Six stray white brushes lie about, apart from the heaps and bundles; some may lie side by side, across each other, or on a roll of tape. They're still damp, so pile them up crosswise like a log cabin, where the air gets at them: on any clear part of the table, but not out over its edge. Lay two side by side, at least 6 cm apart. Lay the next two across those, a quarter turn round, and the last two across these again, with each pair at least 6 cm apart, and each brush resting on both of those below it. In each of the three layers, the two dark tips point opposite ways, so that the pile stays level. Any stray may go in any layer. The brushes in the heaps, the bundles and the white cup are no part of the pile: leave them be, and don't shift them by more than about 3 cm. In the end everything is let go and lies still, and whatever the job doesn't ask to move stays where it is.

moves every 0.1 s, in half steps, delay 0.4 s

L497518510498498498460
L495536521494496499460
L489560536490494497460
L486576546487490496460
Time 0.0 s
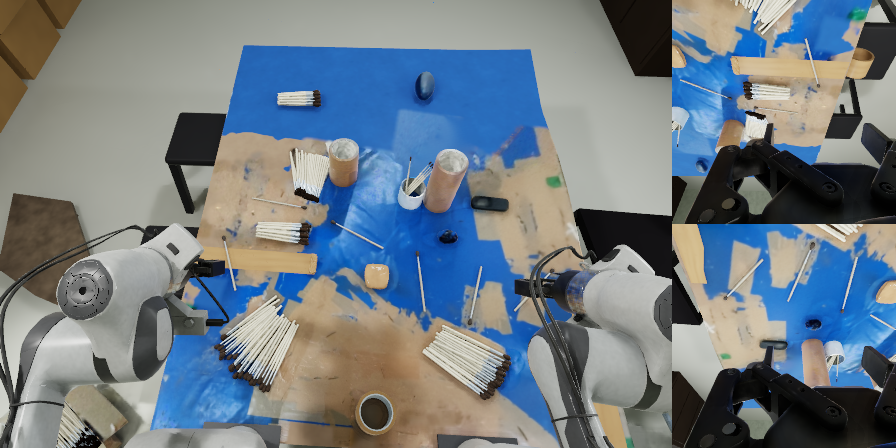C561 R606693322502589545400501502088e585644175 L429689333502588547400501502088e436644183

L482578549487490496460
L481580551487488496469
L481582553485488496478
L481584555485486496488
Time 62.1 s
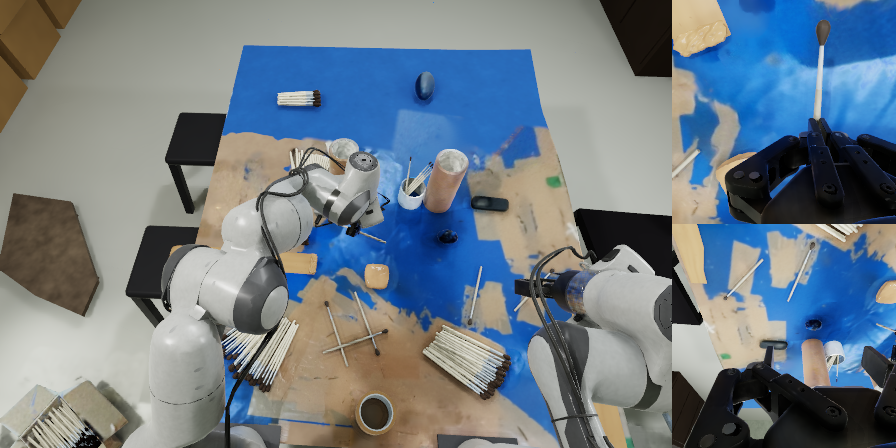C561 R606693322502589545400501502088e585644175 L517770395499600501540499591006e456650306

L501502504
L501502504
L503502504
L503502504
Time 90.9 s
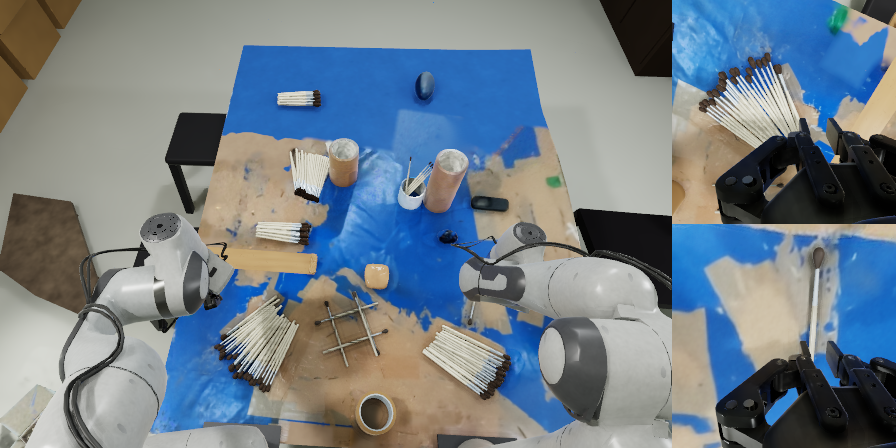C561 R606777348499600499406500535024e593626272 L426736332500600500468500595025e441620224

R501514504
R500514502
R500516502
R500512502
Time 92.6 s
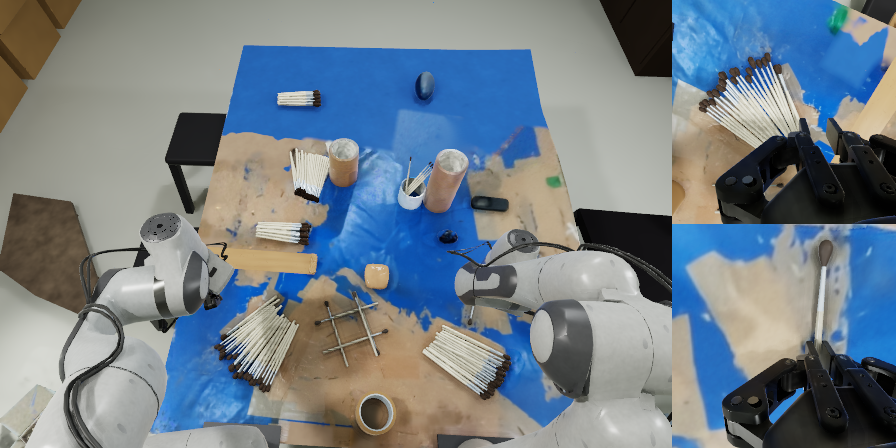C561 R606785348499600499406500535006e594630278 L426736332500600500468500595025e441620224

R480384489498488500495
R482398484498490500495
R485426480498492498495
R493460475496494499495
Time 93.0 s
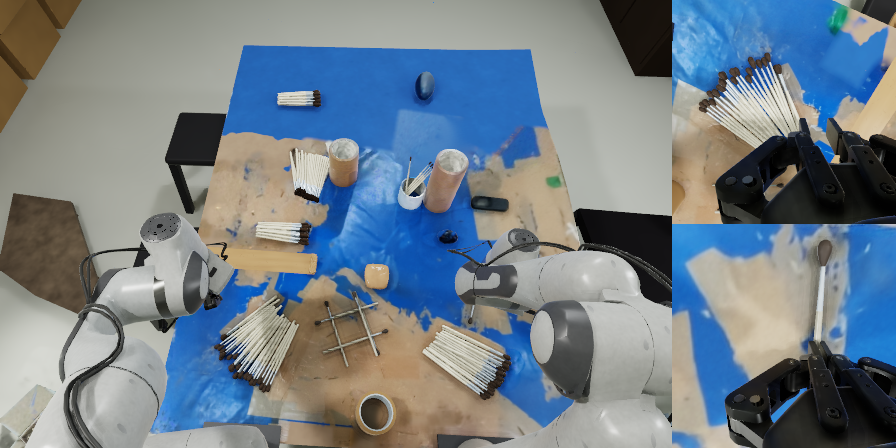C561 R606782349499600500406499535006e594628276 L426736332500600500468500595025e441620224

R496486470494496499495
R496494472494496499495
R497494474496496499495
R497492480
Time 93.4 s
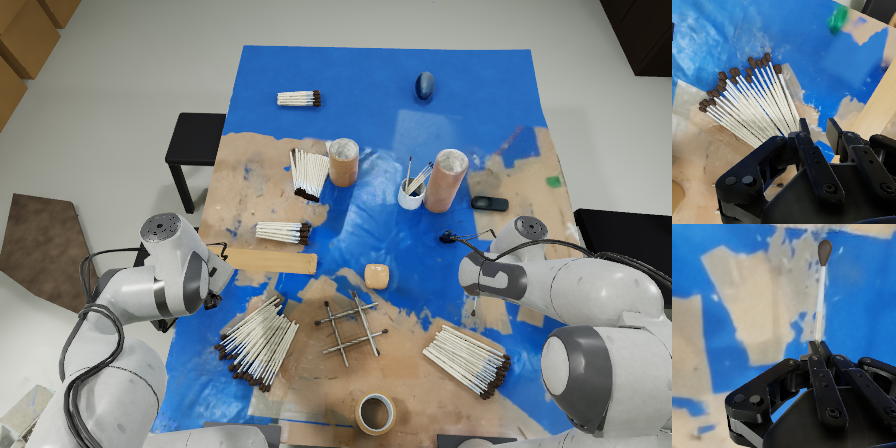C561 R604771351499600501405498532006e593624268 L426736332500600500468500595025e441620224

R498490488
R501490494
R502494498
R504498499
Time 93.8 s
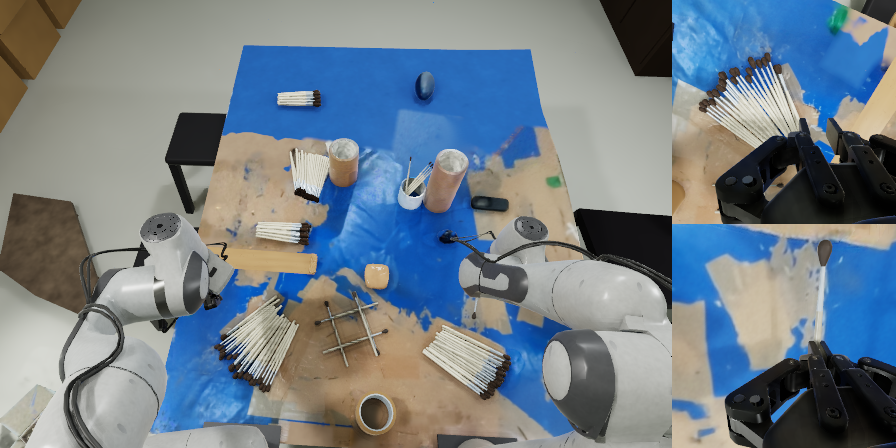C561 R604771348499600499405499530006e593624266 L426736332500600500468500595025e441620224

hold
hold
hold
hold
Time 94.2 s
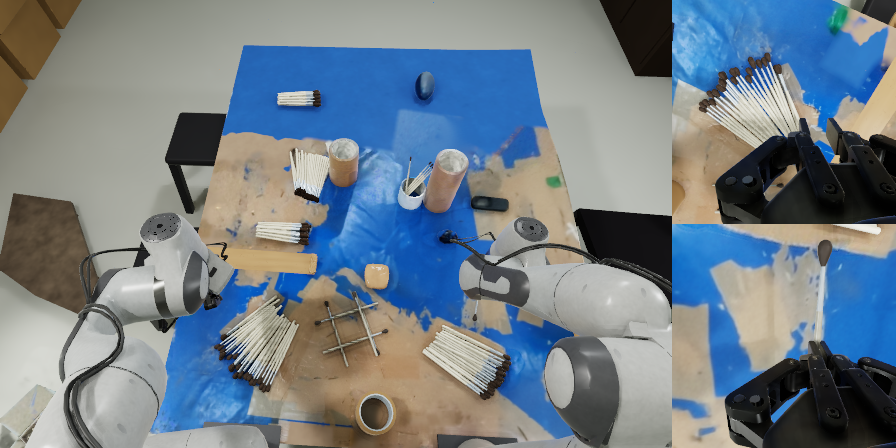C561 R604769347499600499404499530006e592623265 L426736332500600500468500595025e441620224

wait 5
R471502496500496500495
R442502488500492500495
R417502481500488500495
R404500475500486500495
R401496473502486500495
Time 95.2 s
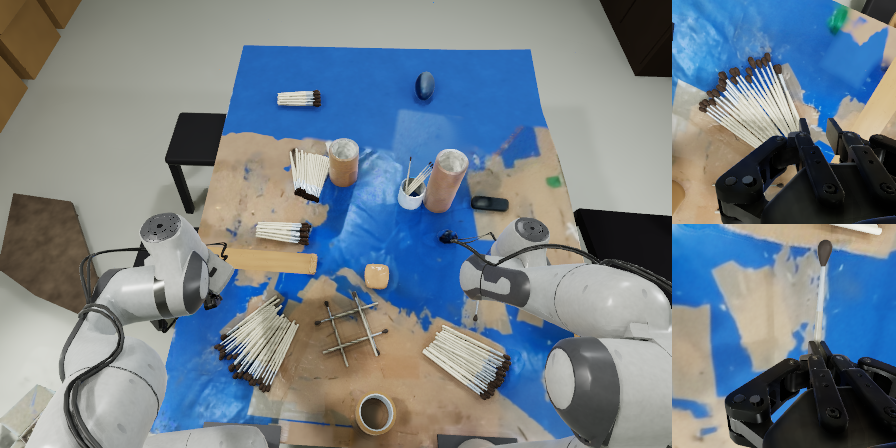C561 R604769347499600499404499529006e592623265 L426736332500600500468500595025e441620224

R405492472504486499495
R408490474506486499495
R408490474506486501495
R410490474506486501495
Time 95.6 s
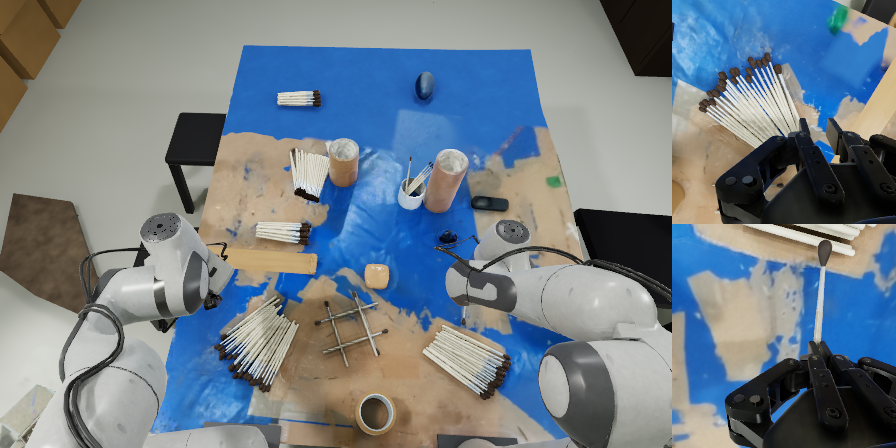C561 R592771345499600497403500523006e590623264 L426736332500600500468500595025e441620224

R410492474506488501495
R408492474506488501495
R408492476506488501495
R408492476504486501495
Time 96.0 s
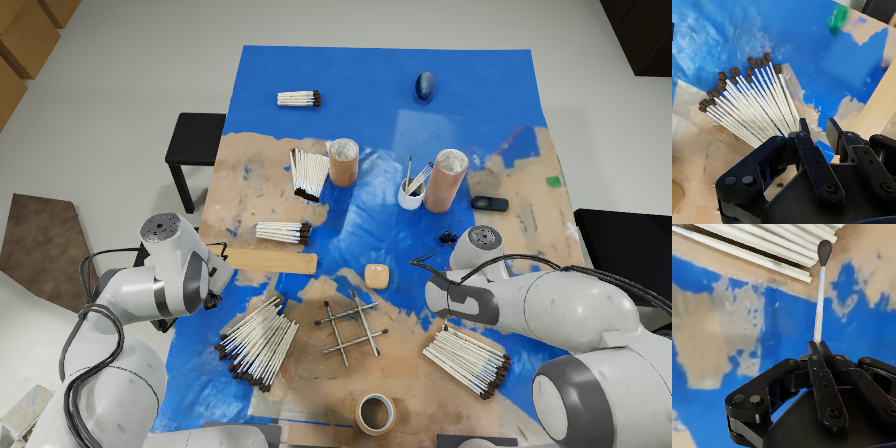C561 R576770340500600497401500513006e586622262 L426736332500600500468500595025e441620224

R408492476504486501495
R408494478504486501495
R408494478504486501495
R406494478504486501495
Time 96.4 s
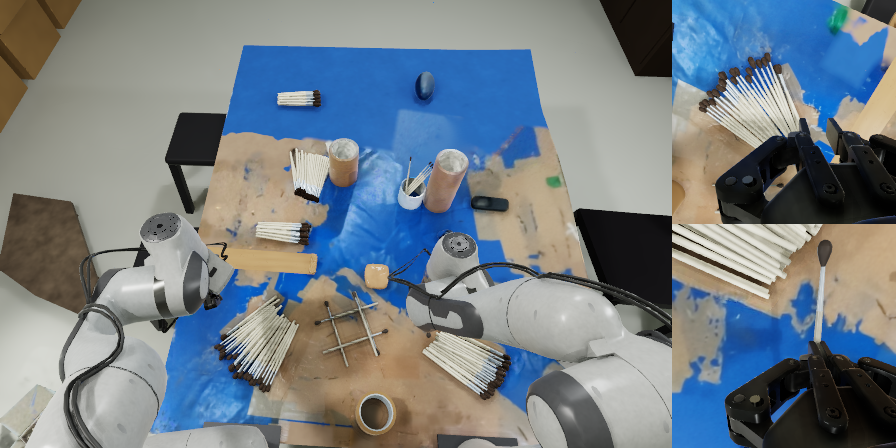C561 R562770336499600497400500504006e583622260 L426736332500600500468500595025e441620224

R407494482504488501495
R405494485504488501495
R401496487504486501495
R401498487504486501495
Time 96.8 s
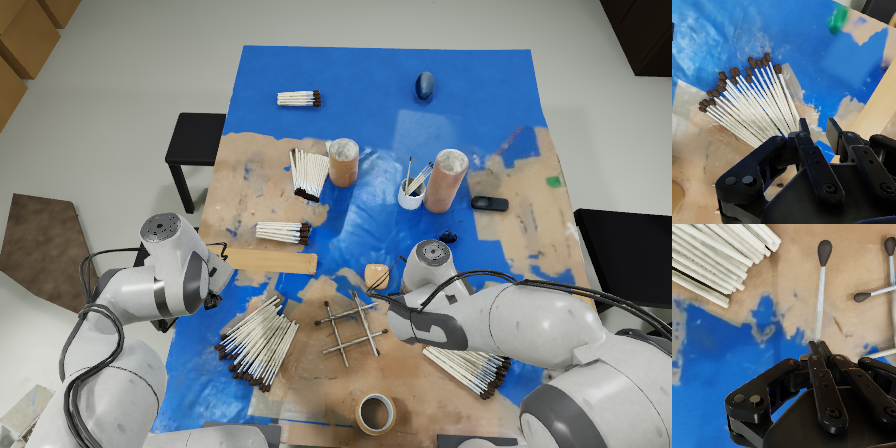C561 R548770332500600497400499495006e580622259 L426736332500600500468500595025e441620224

R399502487502486502495
R399506487500488502495
R399506487500488502495
R397510486500488500495
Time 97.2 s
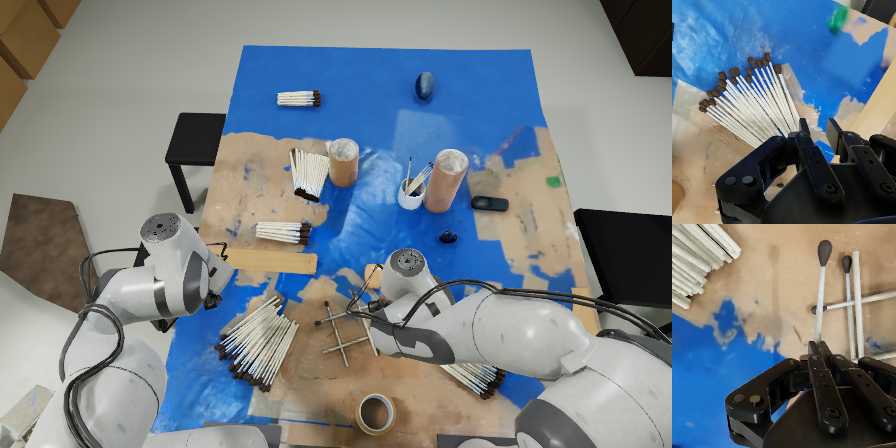C561 R535769328500600499401500487006e577622258 L426736332500600500468500595025e441620224

R397514486498486500495
R401516485498488500495
R426516492498492500495
R445528495498494500495
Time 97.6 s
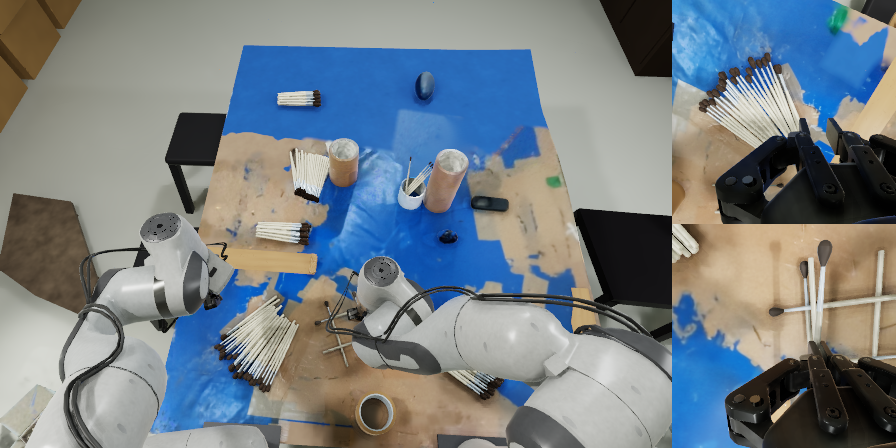C561 R523769325499600500402499480006e574623259 L426736332500600500468500595025e441620224

R460536499
R464540501498496500495
R464540503
R466536505
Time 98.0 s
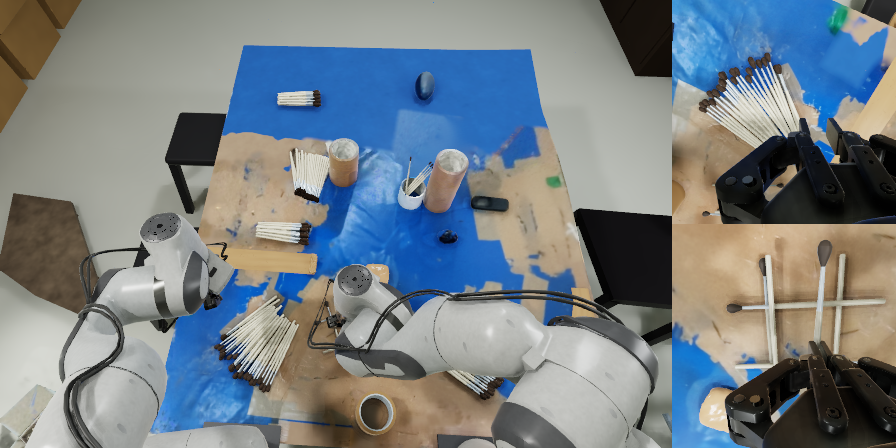C561 R510771322499600501404500472006e570625263 L426736332500600500468500595025e441620224

R469530506501498504495
R471526508
R473524510
R475524509
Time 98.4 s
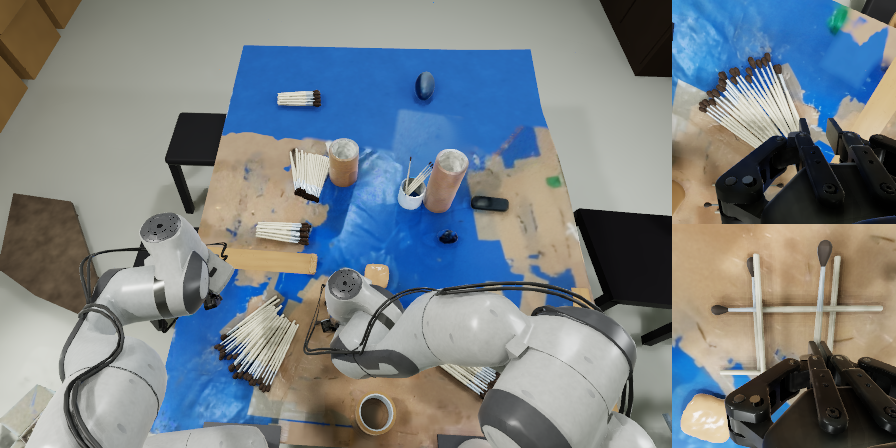C561 R507776320501600500405501470006e568627267 L426736332500600500468500595025e441620224

R479524509
R481520509
R483514508
R483508508
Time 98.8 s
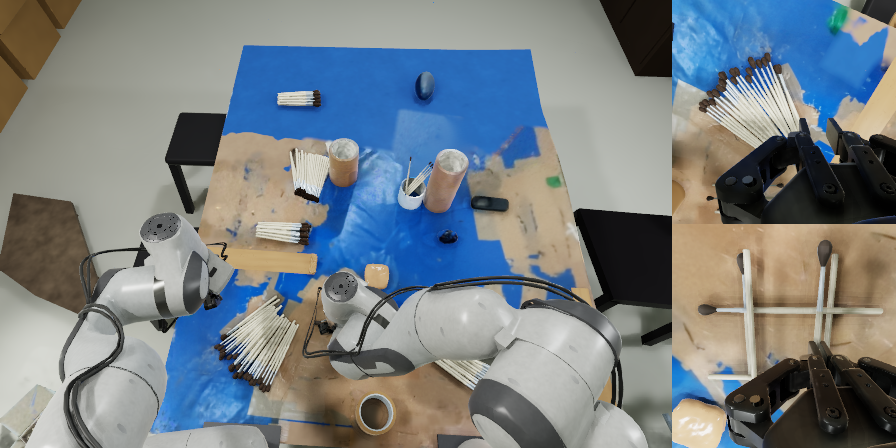C561 R506779320501600500405501468006e566629270 L426736332500600500468500595025e441620224

R483506508
R483504508
R483504508
R485504506
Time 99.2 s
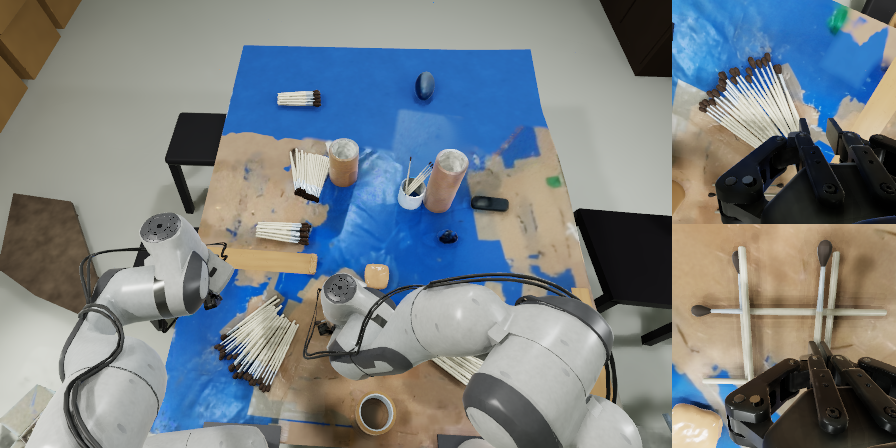C561 R505780320501600499405501468006e565630271 L426736332500600500468500595025e441620224

R491504505
R494504503
hold
hold
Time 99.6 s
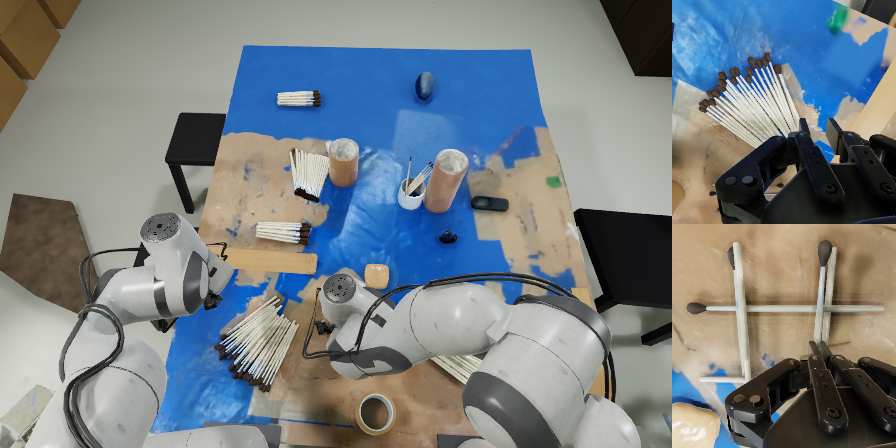C561 R504781321500600500405500469006e565630272 L426736332500600500468500595025e441620224

hold
hold
hold
hold
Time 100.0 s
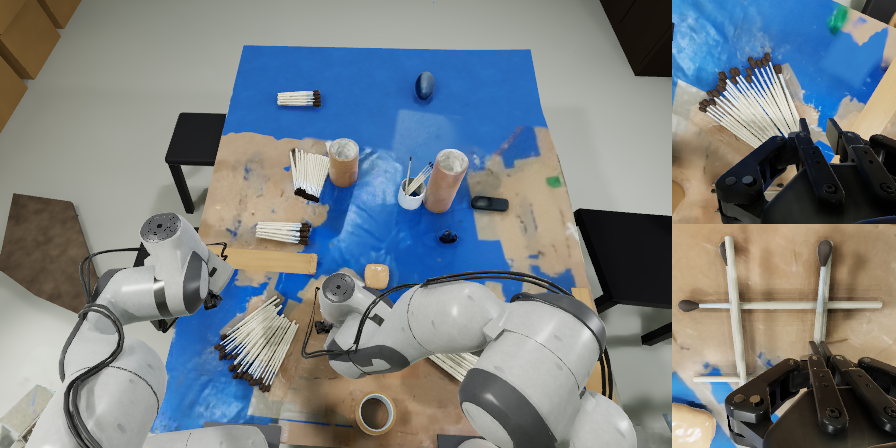C561 R503781321499600500405499469006e564631273 L426736332500600500468500595025e441620224

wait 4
R502496500500500500530
R502494500500500500530
R502474500500500500528
R502452500500500500518
R508414497500500500509
R515382494
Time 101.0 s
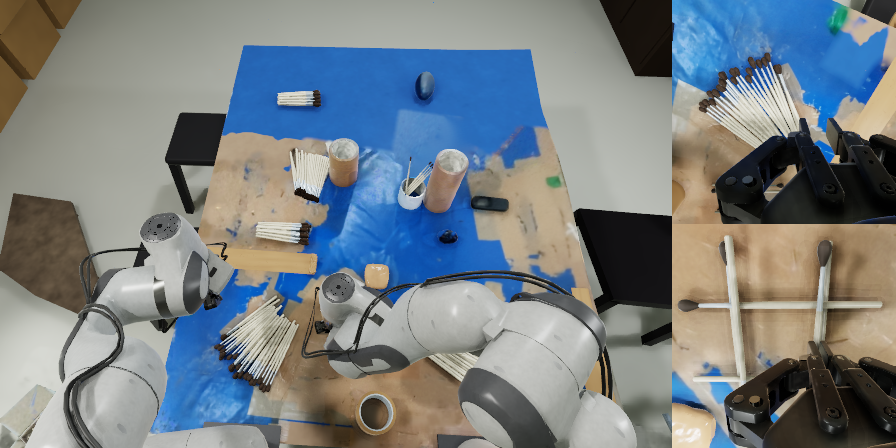C561 R503781321499600500405499469017e564631272 L426736332500600500468500595025e441620224

R533356489
R551340487
R568340483495496497500
R582344477496496499500
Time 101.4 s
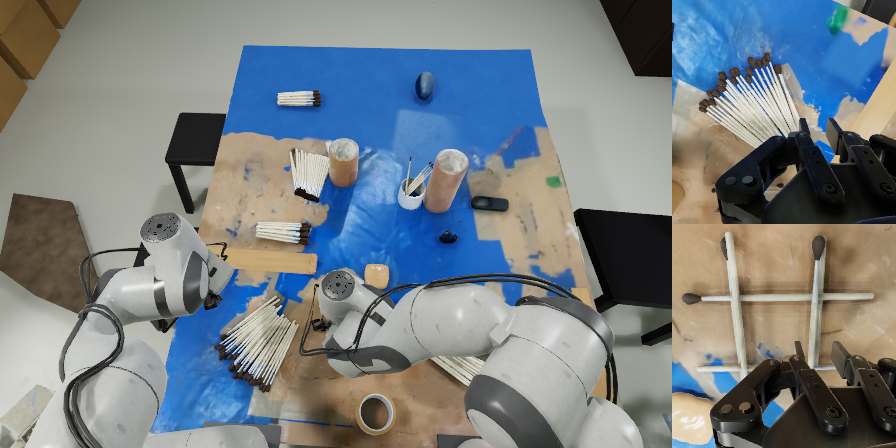C561 R502776323498600501405499470035e566629269 L426736332500600500468500595025e441620224

R567392473496496499500
R549440473
R531480474496494499500
R519502475494496499500
